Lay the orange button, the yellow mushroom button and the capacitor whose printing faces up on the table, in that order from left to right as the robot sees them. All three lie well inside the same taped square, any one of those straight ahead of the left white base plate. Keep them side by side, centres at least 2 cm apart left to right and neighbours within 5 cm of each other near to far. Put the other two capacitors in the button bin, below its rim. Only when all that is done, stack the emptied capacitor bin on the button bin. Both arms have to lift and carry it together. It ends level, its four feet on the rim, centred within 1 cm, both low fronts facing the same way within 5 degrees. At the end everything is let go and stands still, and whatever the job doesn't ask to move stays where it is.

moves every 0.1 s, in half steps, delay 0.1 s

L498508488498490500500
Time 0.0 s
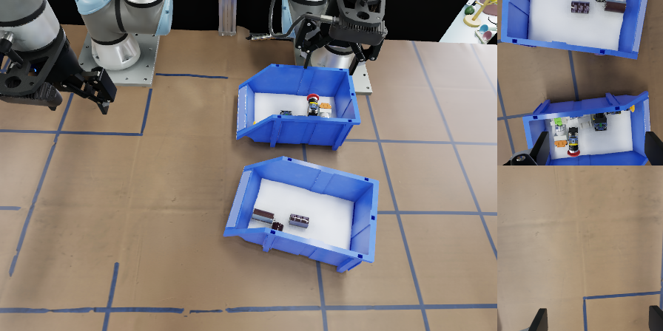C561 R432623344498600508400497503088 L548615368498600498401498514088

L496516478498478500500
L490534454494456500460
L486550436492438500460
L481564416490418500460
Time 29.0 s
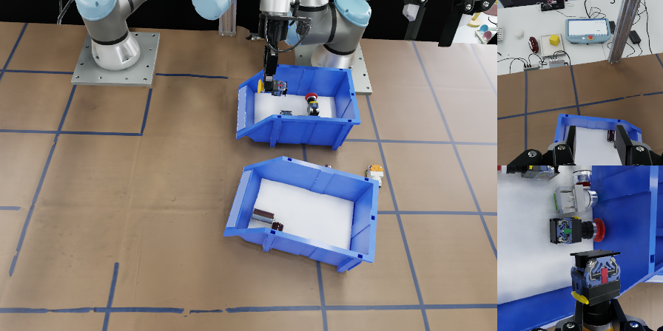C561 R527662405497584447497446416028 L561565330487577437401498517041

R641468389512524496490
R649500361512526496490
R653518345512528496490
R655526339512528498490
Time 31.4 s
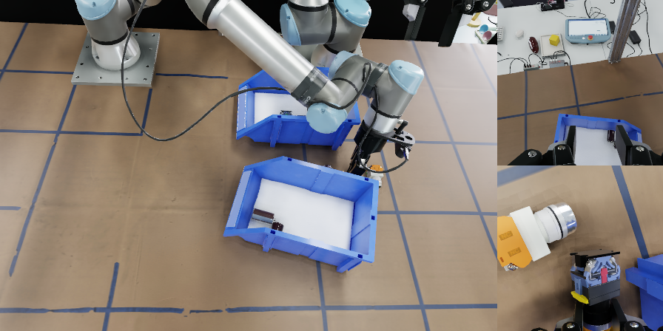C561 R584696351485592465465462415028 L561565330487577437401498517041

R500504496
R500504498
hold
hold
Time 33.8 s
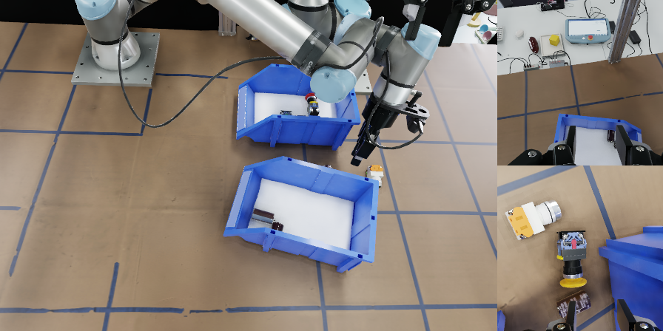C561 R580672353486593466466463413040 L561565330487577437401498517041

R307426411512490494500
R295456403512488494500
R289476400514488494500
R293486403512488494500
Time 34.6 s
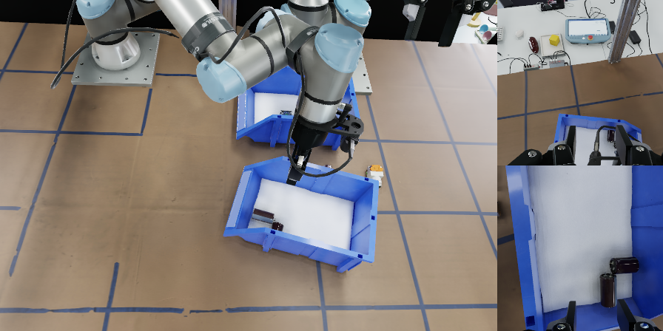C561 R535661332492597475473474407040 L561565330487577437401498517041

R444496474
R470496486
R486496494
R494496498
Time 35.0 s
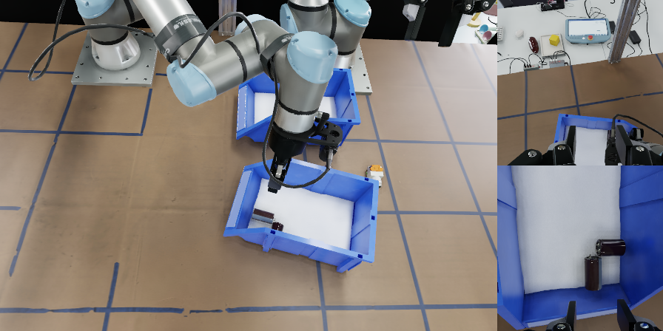C561 R526661328493597477475476406040 L561565330487577437401498517041

R498496500
hold
hold
hold
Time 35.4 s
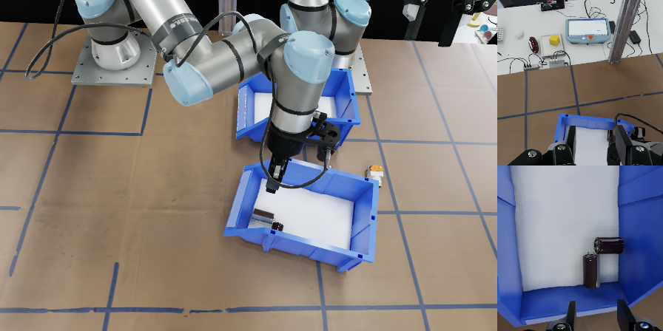C561 R525660328493597477475476406040 L561565330487577437401498517041

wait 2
R502520496
R500540490
R498574480
R494606474
R490622468
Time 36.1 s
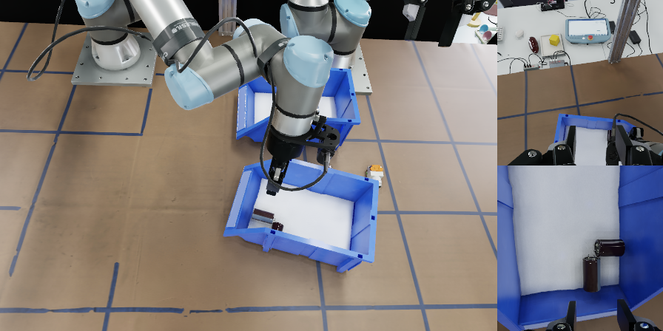C561 R526664327494597477475476406040 L561565330487577437401498517041

R490630466
R490618472
R490604476
R492586480
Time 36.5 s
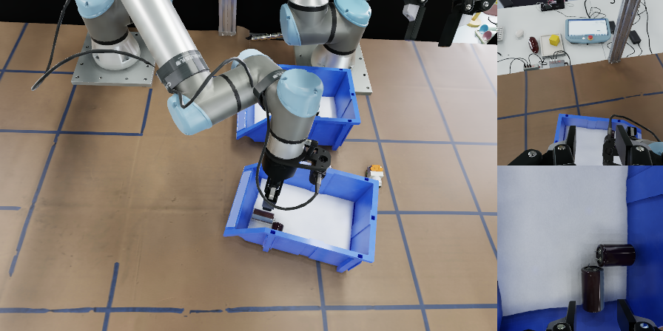C561 R525678323493597477475476406040 L561565330487577437401498517041

R492576484
R494562486
R494550488
R494542490
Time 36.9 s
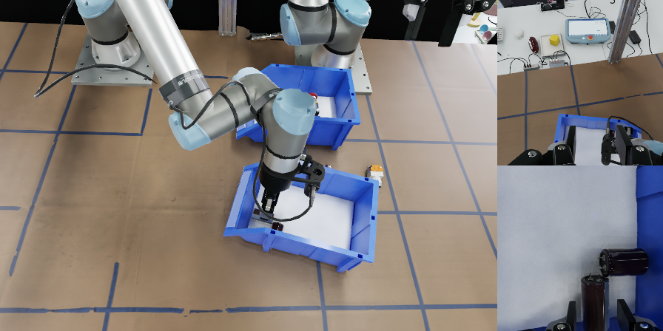C561 R524686321493597477475476406040 L561565330487577437401498517041

R494536492
R496528494
R496520496
R496514498
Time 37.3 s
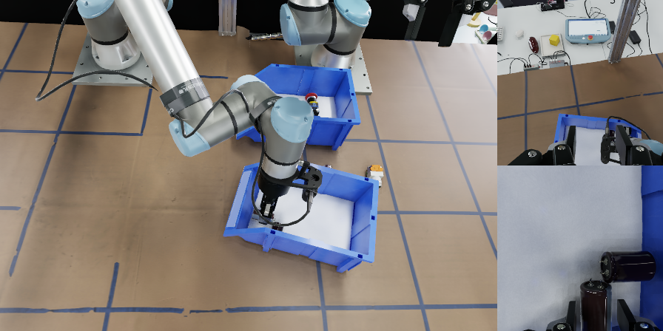C561 R524690320493597477475476406040 L561565330487577437401498517041

R496510500
R496508500
R498508500
R498506500
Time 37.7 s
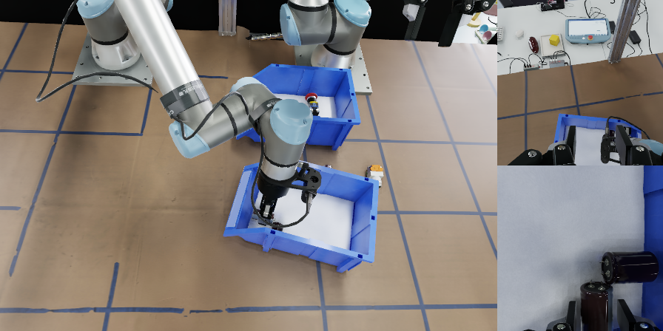C561 R524691320493597477475476406040 L561565330487577437401498517041

hold
hold
hold
hold
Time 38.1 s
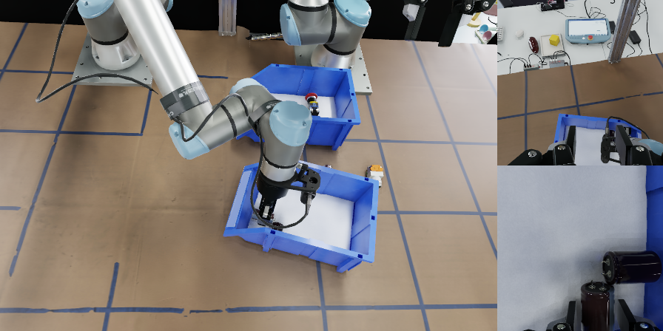C561 R524692320493597477475476406040 L561565330487577437401498517041

R502496500500500500460
R502496500500500500460
R500496500500500500460
hold
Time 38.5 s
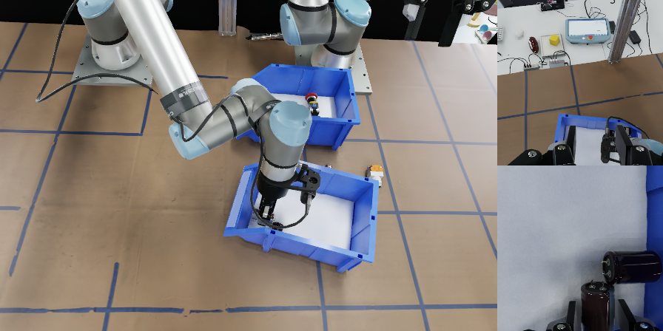C561 R524692320493597477475476406034 L561565330487577437401498517041

R502498500500500500471
R502498500498500500471
R502498500498500500471
R500498500
hold
R500480506
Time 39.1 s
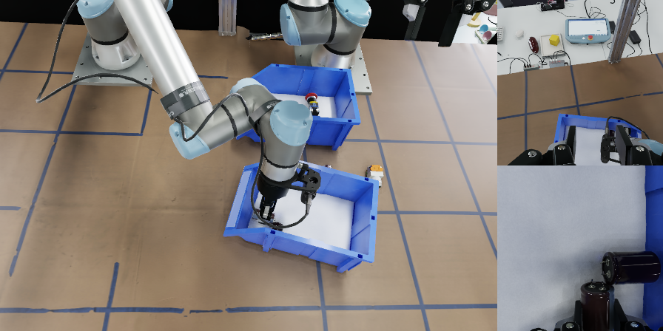C561 R524692320493597477475476406029 L561565330487577437401498517041

R502460510
R504430518
R506406524
R508364532
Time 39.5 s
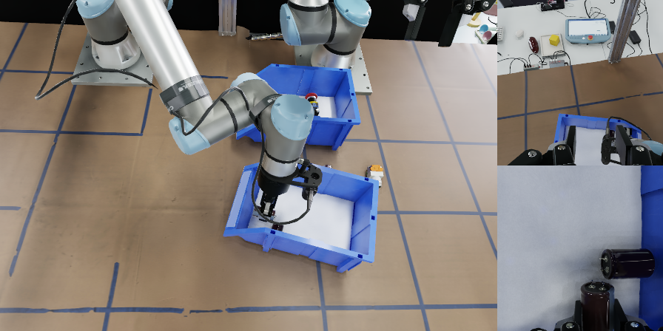C561 R524688321493597476475475406029 L561565330487577437401498517041

R512330540
R513318570504484500490
R515314598506468502490
R513354638510440504490
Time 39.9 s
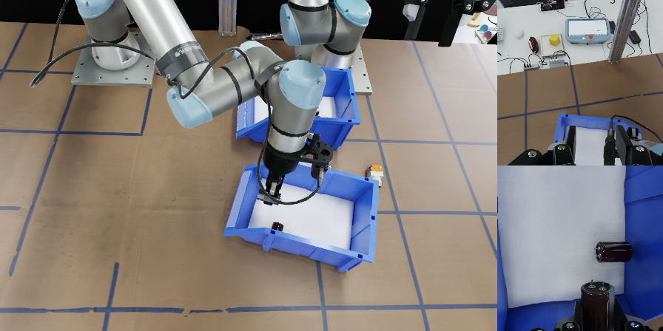C561 R525669326493597477476476406029 L561565330487577437401498517041

R513394668512416508490
R509440690514398510490
R509470702516386510490
R507490706516380510490
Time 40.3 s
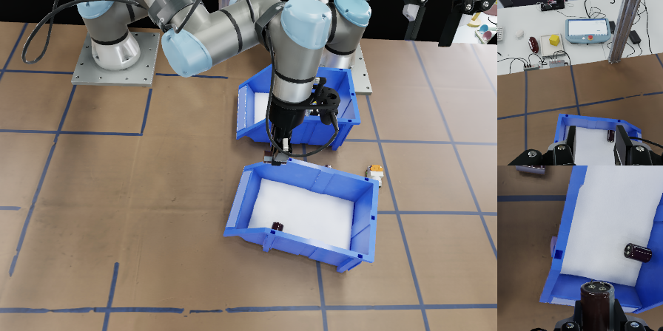C561 R527655344498598479506480402029 L561565330487577437401498517041

R507500708516378510490
R505504708516378512490
R505506708516378512490
R506508710516378512490
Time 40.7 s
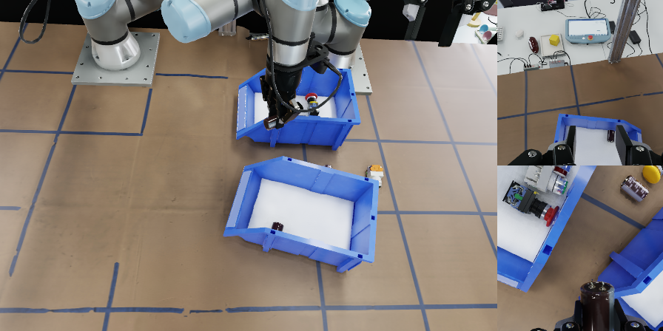C561 R528654369502599486554487417029 L561565330487577437401498517041

R506508710518376512490
R505508700516382510490
R503508690516386510490
R503506658514406508490
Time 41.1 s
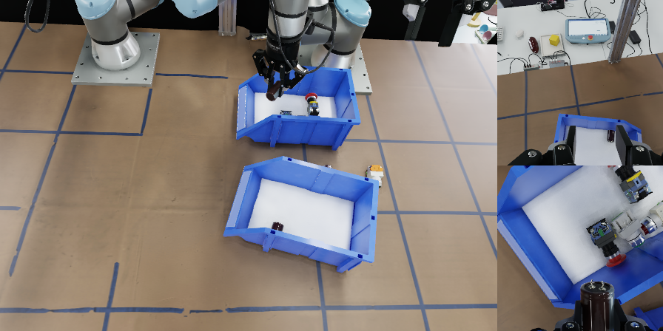C561 R529654394502600494588495453029 L561565330487577437401498517041

R501506630512424508490
R501504588508448506490
R500502554506468504490
R498502530504484502490
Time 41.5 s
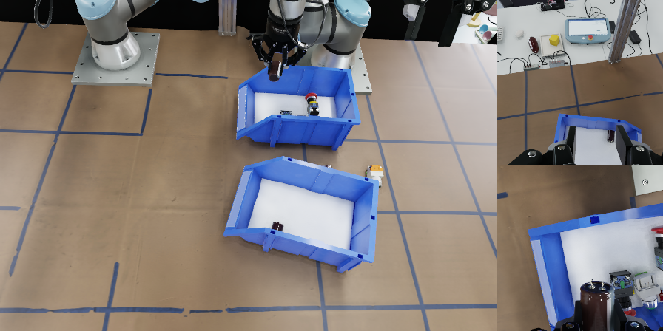C561 R530655410501600499599499485029 L561565330487577437401498517041

R498502514502492500490
R498502508
R500502504
hold
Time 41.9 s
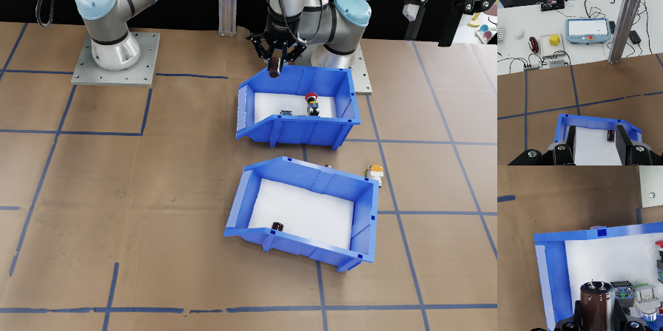C561 R529655412500600500600500490029 L561565330487577437401498517041

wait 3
R500522498
R500544498
R498582500
R498612500
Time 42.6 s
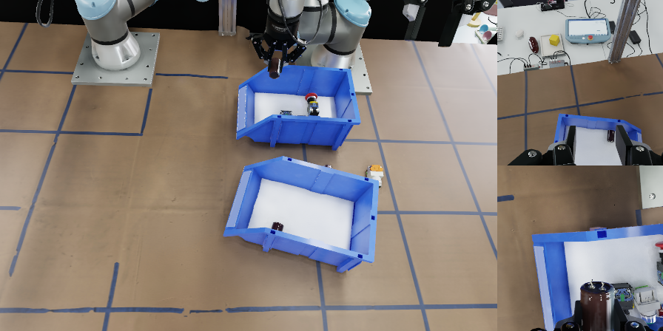C561 R530657413501600500600499491029 L561565330487577437401498517041

R498634500
R498648500
R498646500
R498640498
